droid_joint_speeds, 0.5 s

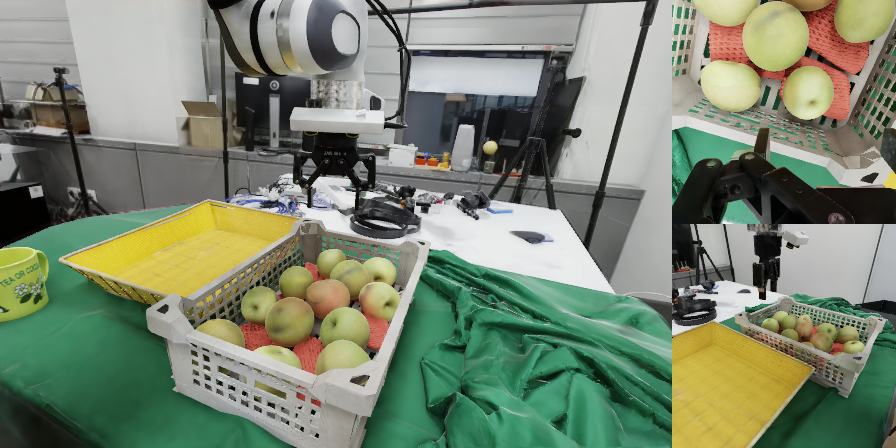R joints -8 25 2 -111 -1 138 -25, 625 -58 178, 2 -1 -100, -35 94 -2, 83. Camera 93 -297 357, 86 38 -34, 42 -91 5

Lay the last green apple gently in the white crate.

[0.00, -0.03, 0.00, 0.03, 0.00, -0.06, -0.01, 0.00]
